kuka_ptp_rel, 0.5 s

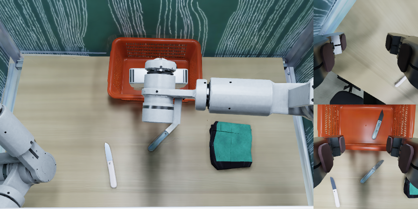R joints 20 99 -7 -77 -90 -82 -93, 583 -42 194, 37 1 -93, -4 -100 -3, 101. L joints 27 103 69 96 -131 147 0, 374 436 115, 0 1 -100, 64 -77 -1, 102. Camera 64 -37 1216, 40 0 -92, -1 -100 0

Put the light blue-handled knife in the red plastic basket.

R: PTP_REL {A1 -6.41, A2 -0.48, A3 2.70, A4 -0.26, A5 -1.14, A6 -2.94, A7 10.82}
